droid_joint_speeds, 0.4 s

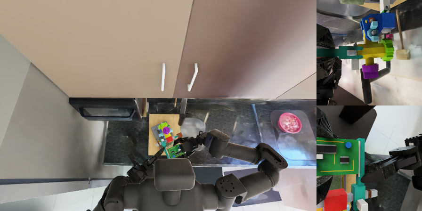R joints -60 -70 75 -148 -25 39 52, 230 -70 204, -17 53 -83, 91 40 7, 70. L joints 47 36 -17 -133 90 8 -18, 243 12 210, 68 -73 1, -6 -4 100, 16. Camera 77 58 1347, 39 -1 -92, 0 -100 1

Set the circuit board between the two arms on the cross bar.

[-0.12, 0.20, 0.06, -0.17, 0.11, 0.53, 0.02, 0.70, 0.00, 0.00, 0.00, 0.00, 0.00, 0.00, 0.00, 1.00]
